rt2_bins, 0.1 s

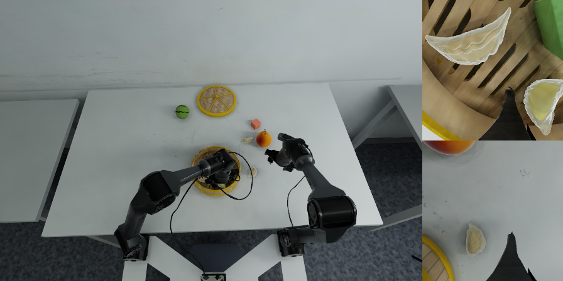R 285 -283 102, 18 -1 -98, -49 -87 -8, 54. L 231 -43 41, -1 1 -100, 33 -95 -2, 53. Camera -130 -6 996, 52 0 -86, -2 -100 -2

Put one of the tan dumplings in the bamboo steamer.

0 128 132 126 127 129 128 117 128 129 138 127 126 126 117
